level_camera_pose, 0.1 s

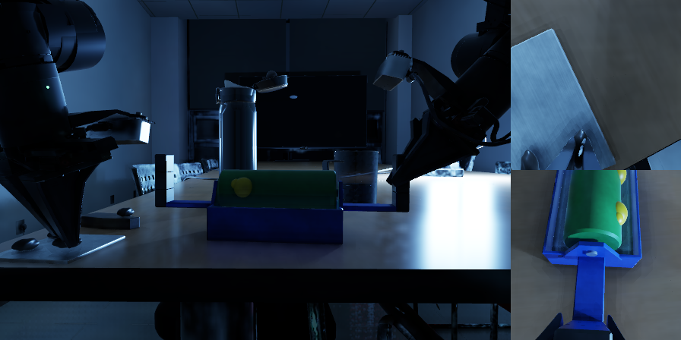R 159 22 472, -69 72 9, 14 2 99, 28. L -170 70 385, 17 96 23, 82 0 -58, 6. Camera 92, 0 4 100, 100 0 0
R540506368431572509514502599028 L458518346517596523582500442006

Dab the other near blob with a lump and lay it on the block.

R540506368431572508514502599000 L463510349515595527586500449000
